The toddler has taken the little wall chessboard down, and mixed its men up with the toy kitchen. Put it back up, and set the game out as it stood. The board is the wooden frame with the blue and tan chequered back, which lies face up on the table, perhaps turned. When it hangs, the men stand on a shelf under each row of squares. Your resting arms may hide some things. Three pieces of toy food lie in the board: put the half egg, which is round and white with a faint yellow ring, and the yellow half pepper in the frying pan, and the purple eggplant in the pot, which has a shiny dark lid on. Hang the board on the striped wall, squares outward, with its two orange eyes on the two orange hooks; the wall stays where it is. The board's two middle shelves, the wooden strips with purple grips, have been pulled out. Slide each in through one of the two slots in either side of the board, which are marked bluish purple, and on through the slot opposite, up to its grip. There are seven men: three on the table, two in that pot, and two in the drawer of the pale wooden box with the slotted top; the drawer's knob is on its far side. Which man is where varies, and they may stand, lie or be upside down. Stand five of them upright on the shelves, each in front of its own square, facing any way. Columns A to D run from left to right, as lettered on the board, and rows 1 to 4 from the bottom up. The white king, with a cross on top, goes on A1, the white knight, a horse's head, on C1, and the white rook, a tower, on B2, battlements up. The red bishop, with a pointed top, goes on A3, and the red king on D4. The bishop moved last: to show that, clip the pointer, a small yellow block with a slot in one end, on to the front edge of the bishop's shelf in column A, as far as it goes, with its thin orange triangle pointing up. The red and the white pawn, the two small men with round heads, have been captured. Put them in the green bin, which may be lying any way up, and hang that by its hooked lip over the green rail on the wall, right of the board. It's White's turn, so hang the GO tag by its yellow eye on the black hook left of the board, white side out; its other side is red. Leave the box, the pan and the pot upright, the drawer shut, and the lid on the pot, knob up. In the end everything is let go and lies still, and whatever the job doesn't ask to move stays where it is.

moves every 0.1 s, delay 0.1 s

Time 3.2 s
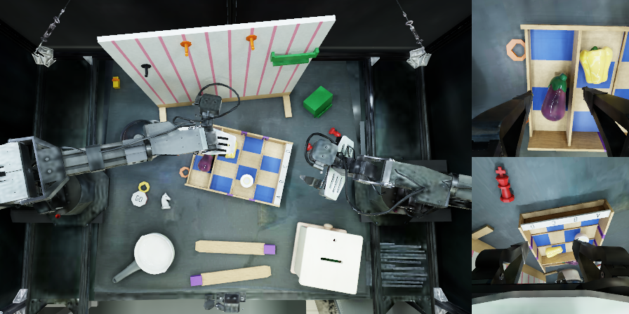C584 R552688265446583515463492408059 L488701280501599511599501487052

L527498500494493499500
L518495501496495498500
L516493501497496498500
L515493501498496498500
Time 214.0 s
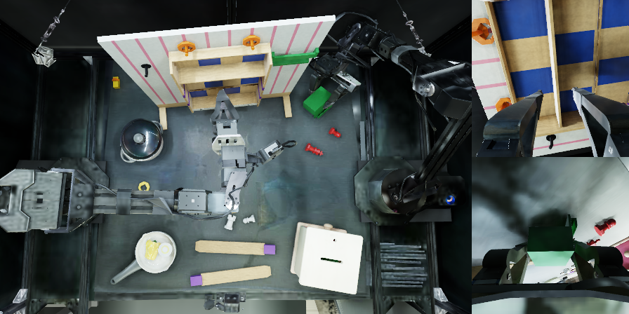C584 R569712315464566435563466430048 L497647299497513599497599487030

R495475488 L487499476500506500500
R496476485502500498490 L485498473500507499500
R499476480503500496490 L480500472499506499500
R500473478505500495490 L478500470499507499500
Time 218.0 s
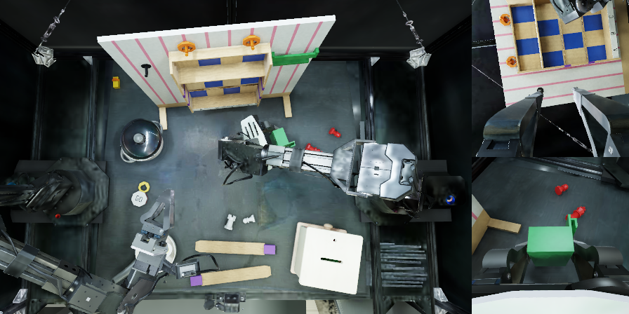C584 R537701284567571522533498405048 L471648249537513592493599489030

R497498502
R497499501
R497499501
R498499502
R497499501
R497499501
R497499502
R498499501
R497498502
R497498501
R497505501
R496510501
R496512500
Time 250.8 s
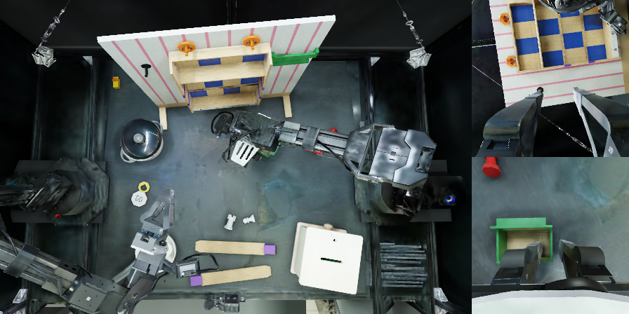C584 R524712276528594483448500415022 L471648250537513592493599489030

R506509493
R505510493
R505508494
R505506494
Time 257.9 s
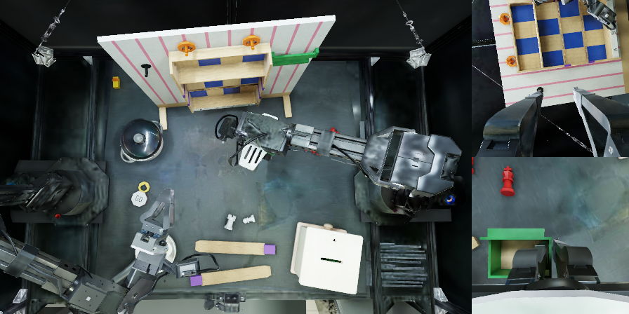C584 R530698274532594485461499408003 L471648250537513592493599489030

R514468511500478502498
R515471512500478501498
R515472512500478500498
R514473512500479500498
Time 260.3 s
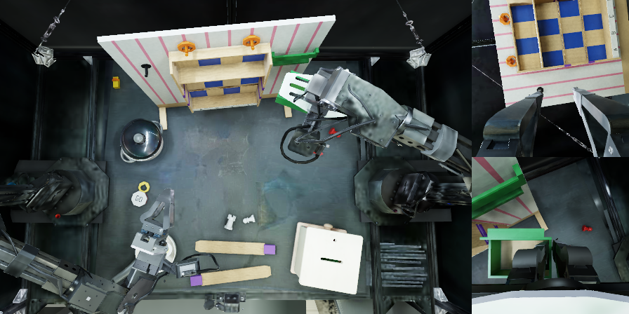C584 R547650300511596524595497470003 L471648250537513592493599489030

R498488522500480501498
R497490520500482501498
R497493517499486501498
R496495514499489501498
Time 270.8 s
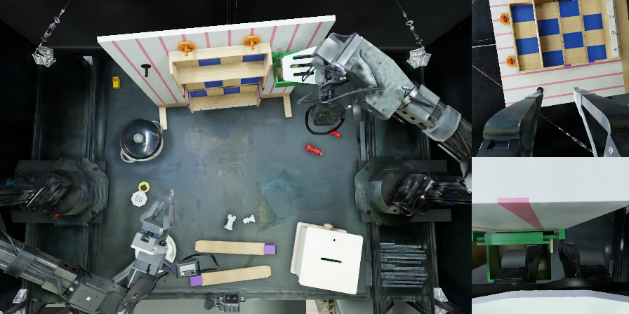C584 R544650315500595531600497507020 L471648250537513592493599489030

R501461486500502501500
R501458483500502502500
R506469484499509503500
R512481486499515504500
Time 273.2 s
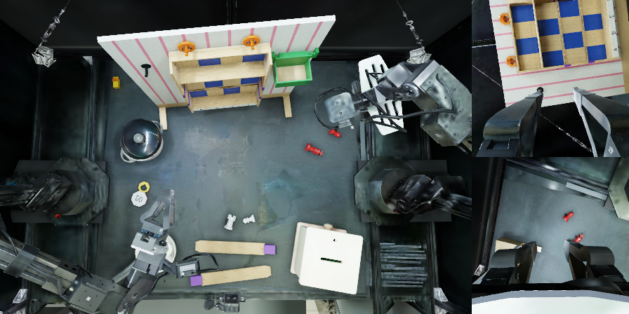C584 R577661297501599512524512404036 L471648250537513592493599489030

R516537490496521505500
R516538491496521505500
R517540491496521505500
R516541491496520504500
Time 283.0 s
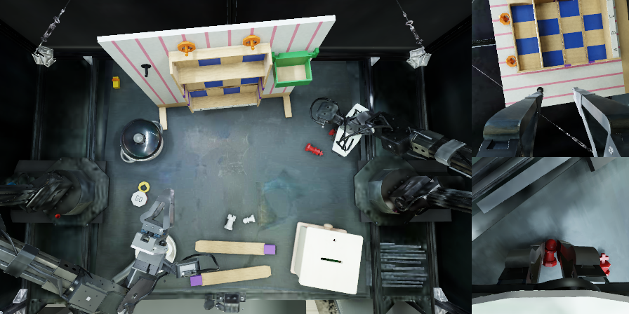C584 R584715288491600504450499414014 L471648250537513592493599489030

R492450498503501504490
R483443496506503506490
R477440494508504508490
R472438495509504509490
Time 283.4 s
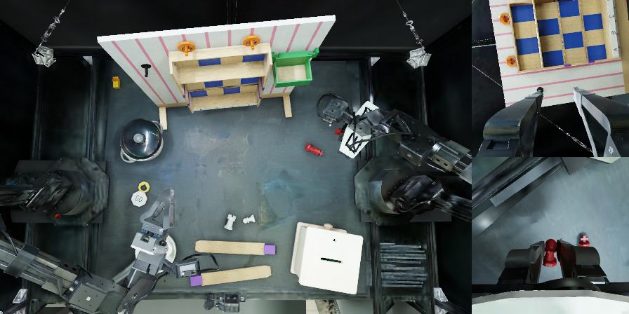C584 R580697286487599509446501416014 L471648250537513592493599489030

R470438498510504510490
R469437501510504511490
R468437502510504511490
R466437505511505511490
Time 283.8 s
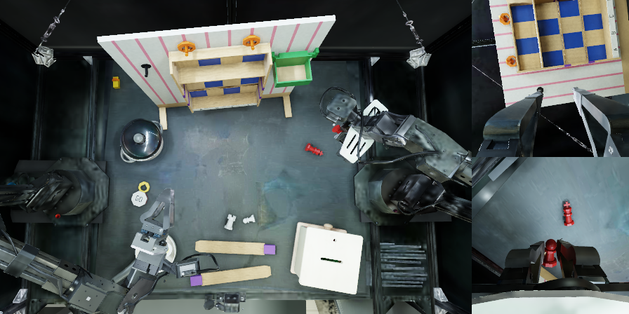C584 R570678285477595520440503420014 L471648250537513592493599489030

R464438507511505511490
R463439510512505512490
R462440513512506512490
R460442517512506513490
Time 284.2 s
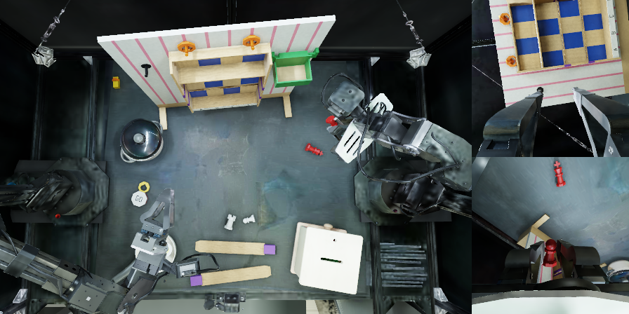C584 R558658287467588534434505425014 L471648250537513592493599489030

R459444521513506513490
R459447527514507514490
R458449530514508515490
R463457532513507514490
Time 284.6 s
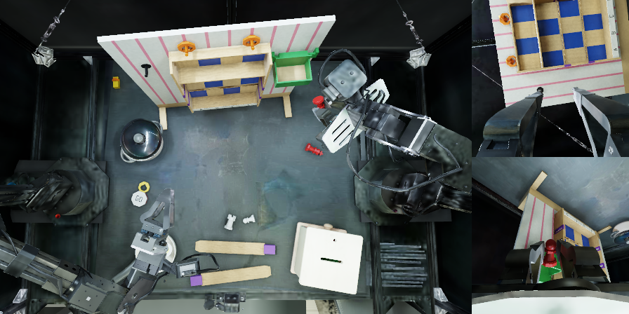C584 R545642294459577549426504432014 L471648250537513592493599489030

R470466529512505512490
R477473525510504510490
R482477521508504508490
R488482515505503505490
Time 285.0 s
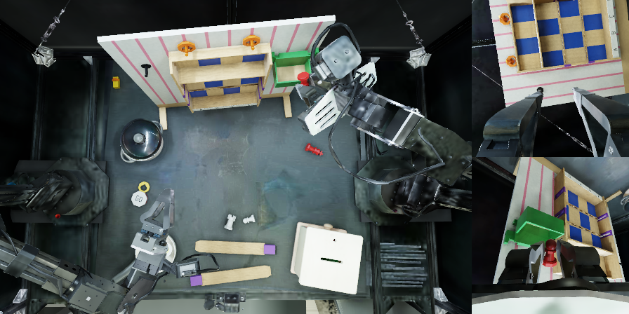C584 R536635302454566559423503437014 L471648250537513592493599489030

R491486514504502505490
R493488515504502505490
R494489517505503505490
R495490515504503504490
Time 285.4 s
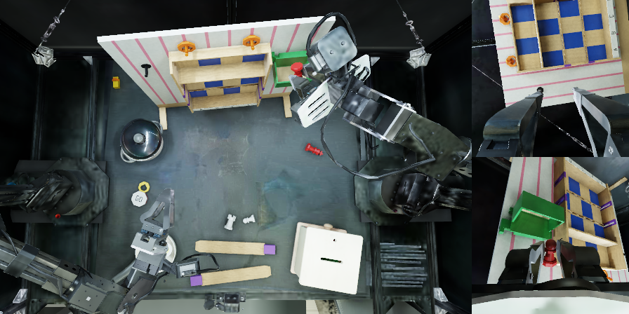C584 R533633306453563562421502438014 L471648250537513592493599489030

R495489513504502504490
R496489513504502504490
R496489513503502504490
R496489512503502504490
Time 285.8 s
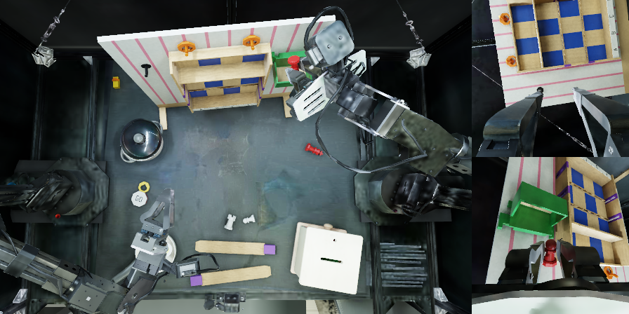C584 R532633308452560564420502439014 L471648250537513592493599489030

R498489510503502503490
R499490508503501503490
R500490506502501502490
R500491505
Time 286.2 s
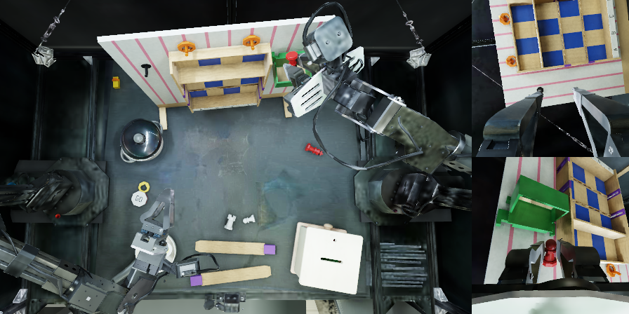C584 R531632310452559565420501440014 L471648250537513592493599489030

R500491505
R500492504
R501492504
R500491504
R501492504
R501492504
R500491504502501502490
R500491504
R500491504
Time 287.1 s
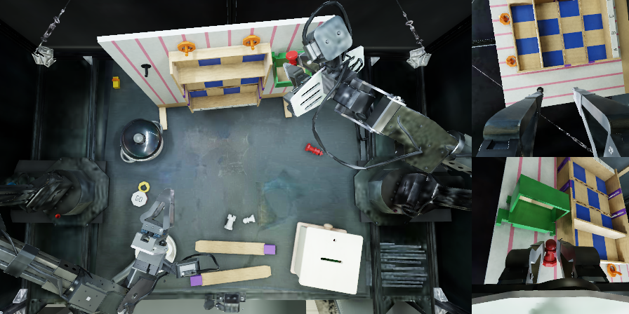C584 R531632310453559565420502440014 L471648250537513592493599489030

R500491504
R500492504
R500492504
R500492504
R500491504
R500492504
R500492504
R500491504
R499491503
R500492503
R500492504
R500491504
R500492504
R500491503
R499491503
R500492504
R500492504
R500492504
R500492504
R500492503
R500491504
R500492504
R500499503501500502490
R501507503
R501507503
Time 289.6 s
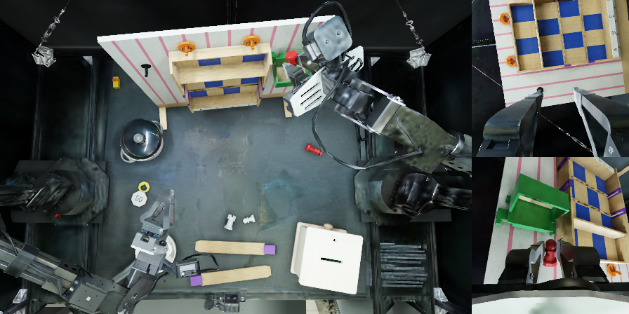C584 R531634310452559565420501440014 L471648250537513592493599489030

R502506503502500502490
R503506504
R503505503
R504500504
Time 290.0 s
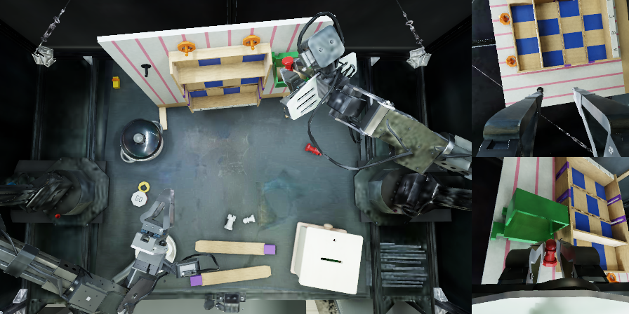C584 R530639310452559565420501439014 L471648250537513592493599489030

R503498504
R503498504
R503499504
R503500503
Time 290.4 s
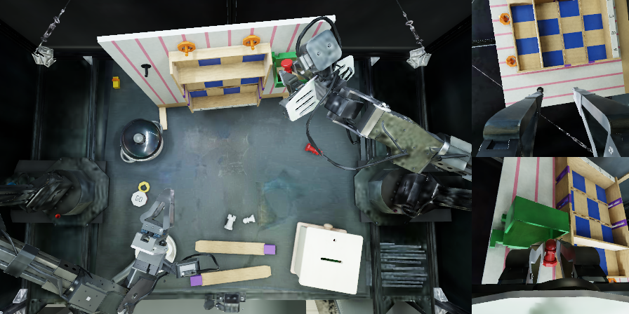C584 R530641310452559565420501439014 L471648250537513592493599489030

R503499503
R503496503
R503494503
R503492503
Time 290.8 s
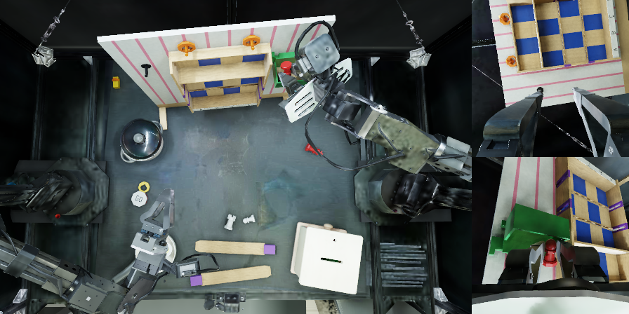C584 R531643310452559565420501439014 L471648250537513592493599489030

R503492503
R502491503
R503492503
R503491503
R503491503
R503491503
R502491503
R502493503
R501496502
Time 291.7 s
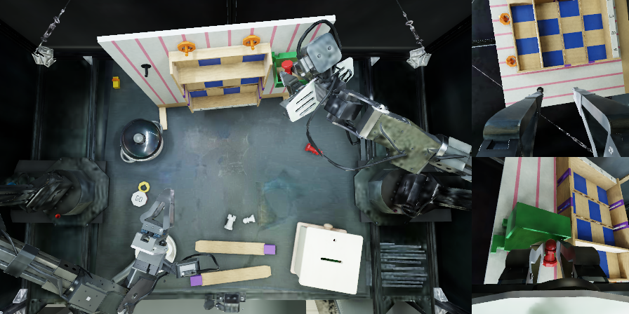C584 R531642310451558565420501440014 L471648250537513592493599489030

R501496502
R501496501
R501496501
R500497501
R500497501
R500497501
R500497501
R500497501
R500497501
R501497501
R501497501
R500498501
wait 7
R500499500500500500514
R499499500500500500511
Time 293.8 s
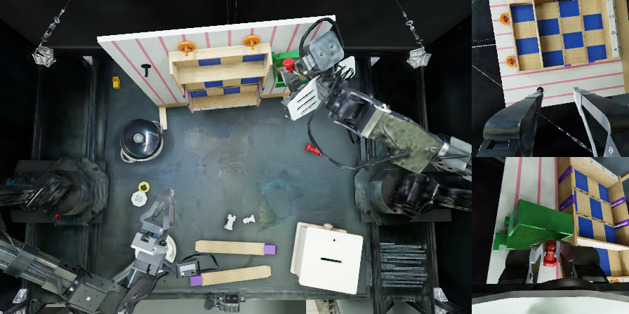C584 R531642311451557566420501440015 L471648250537513592493599489030

R499499500500500500509
hold
hold
hold
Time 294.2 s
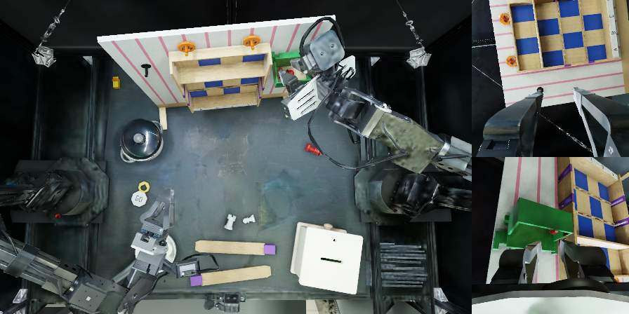C584 R531641311451557566420500440023 L471648250537513592493599489030

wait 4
R500489499 L489506493500504500500
R500477499 L477512484500509500500
R500476499 L477512482500509500500
R498481494499498499500 L474513481500510501500
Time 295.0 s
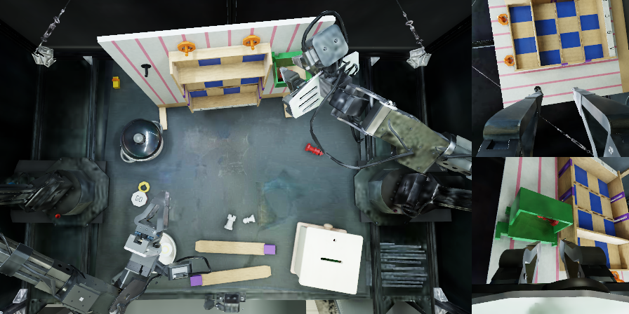C584 R531635311451557566420501440023 L466651246544513589493599489030

R496485489499496497500 L471515482500511501500
R495484485499496496500 L467517479500512501500
R494490487499497497500 L476513484500509500500
R491501480498494495500 L476513485500509500500
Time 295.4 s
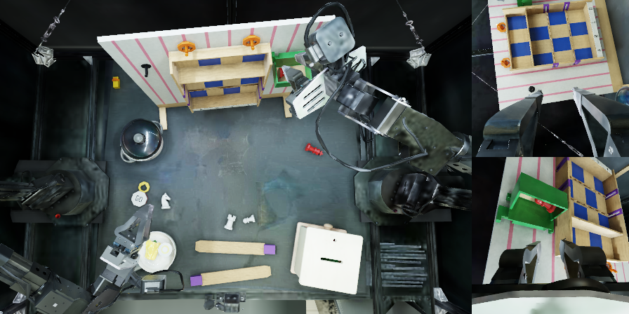C584 R531630307451559564422502438023 L457656239555513583491599490030

R488511473497492492500 L472515485500509501500
R485516465496490490500 L467518480500512501500
R488513473497492492500 L476513484500509501500
R489513474497492492513 L476513486501509501500
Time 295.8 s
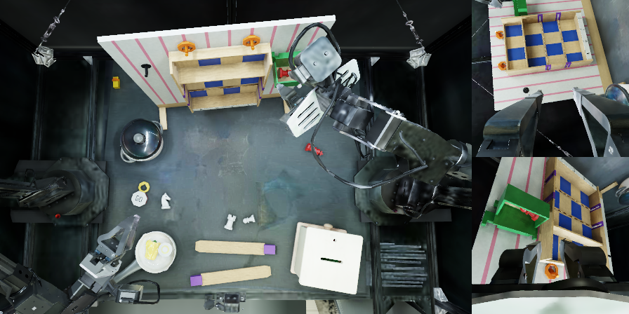C584 R527633298451566557428507430023 L448660233564514575490599490030

R488515473497491491513 L472515486501509500500
R486518468497490490507 L467518480501512501500
R489514475498492493500 L475513485502509501500
R489515475497492492500 L478512488502507501500
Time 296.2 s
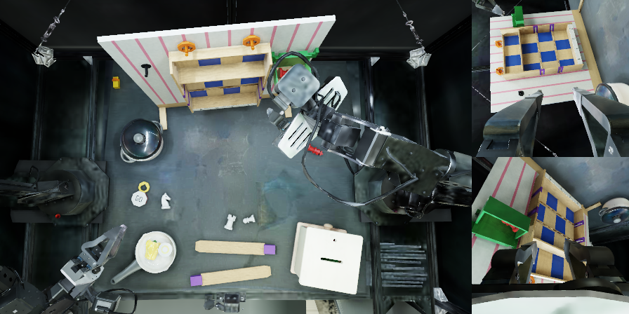C584 R524637289452572550436511424035 L440664227573514567489599491030

R487518471497490490500 L478513490502506500500
R486521468496489489500 L477514488502508500500
R485522466496488489500 L485509492502505501500
R485523466496489489500 L493505498
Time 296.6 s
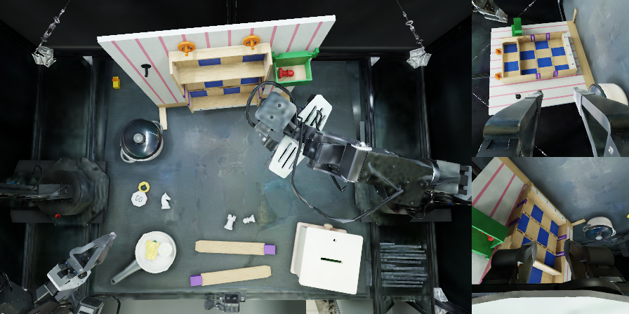C584 R520643279456580542447515416035 L433668222578514561488599492030

R486523469496490489500 L497503502
R486524469496489489500 L498502502
R485525469496488489500 L498501502
R487524471496489490500 L499501502
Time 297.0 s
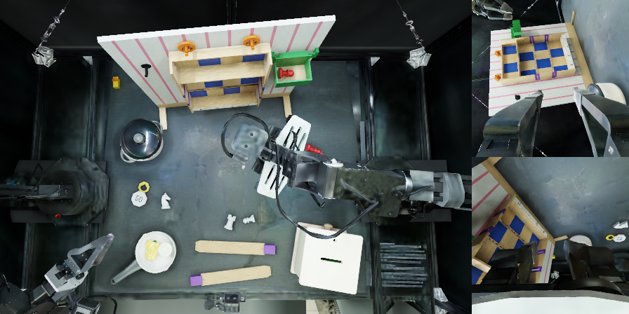C584 R515651269462587533460517410035 L433668222577515562488599492030

R487525470496489490500 L499501502
R486527470496489489500 L499502501
R488525472496489489500 L499501501
R488526472496489489500 L499501501
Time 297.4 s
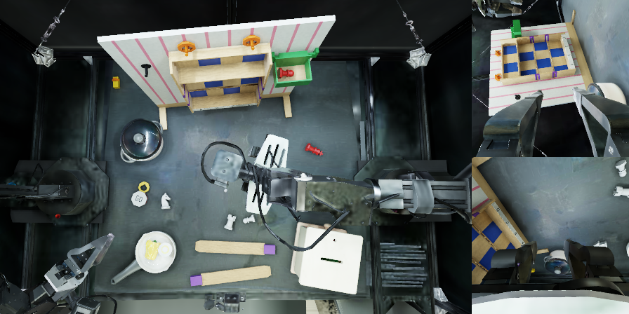C584 R511660260470592524475517405035 L433668222577515562488599492030

R487527472496489489500 L499501502
R488526474496490490500 L498501502
R488526475496489490500 L499502502
R487528474496488489500 L499501502
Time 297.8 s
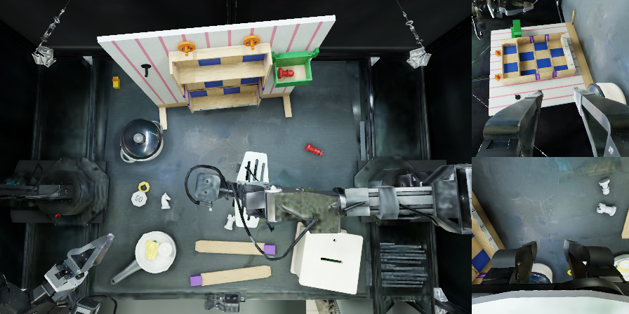C584 R506669252480596517489515402035 L433668222577514562488599492030

R488526476496489490500 L499501501
R489527476496489490500 L498501501
R488529476496489490500 L499502501
R489527477496489490500 L499502501
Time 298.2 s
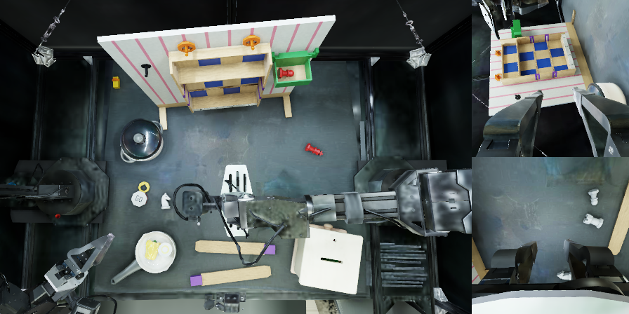C584 R502679245491599511503511401035 L433668222577514562488599492030

R489527478496490490500 L499501502
R490525481496490491500 L499501501
R491524483497491492500 L499501501
R493518485497493494500 L499501501
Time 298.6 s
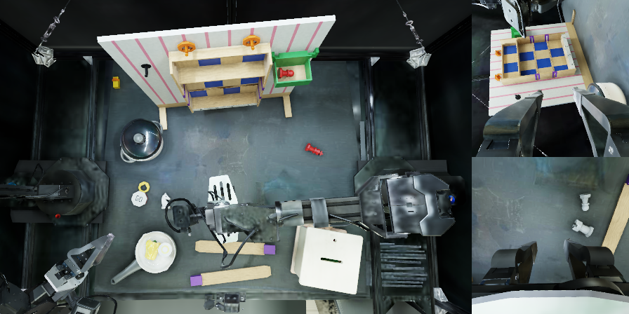C584 R498690239501600506516506401035 L433668222577514562488599492030

R497509489498496496500 L499502502
R498507491498496497500 L499502502
R497506492498496498500 L499501501
R497508492498496497500 L499501501
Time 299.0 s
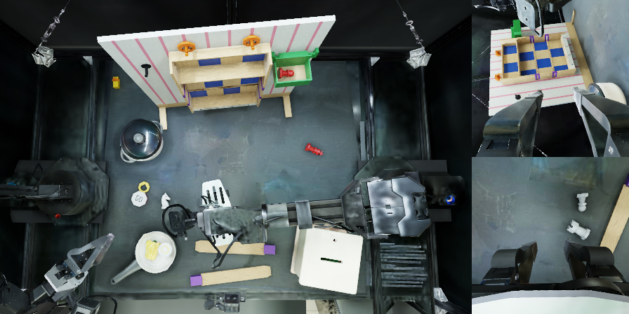C584 R496694237506600505520504402035 L433668222577514562488599492030

R498506493499496497500 L499501501
R498504492499496498500 L499501501
R499503493499497498500 L499501501
R499503494498497499500 L499501501
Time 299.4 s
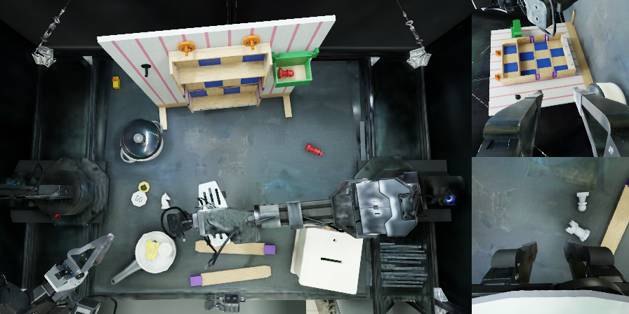C584 R495697236509600504523502403035 L433668222577514562488599492030

R499503493498497499500 L499502502
R499502494499497499500 L499502502
R500500495
R501497495
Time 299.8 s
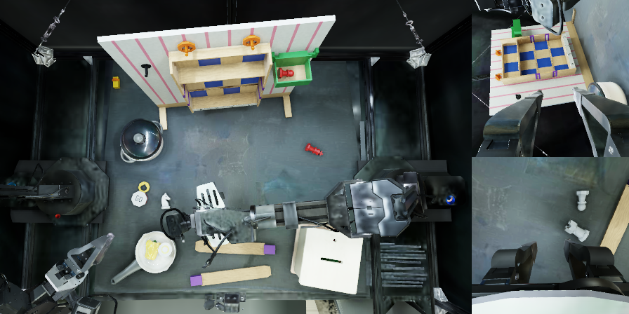C584 R495699235510599504525501403035 L433668223577514562488599493030

R501497495
R501497495
R501497495
R501496495
R501496497
R501497497
R501497497
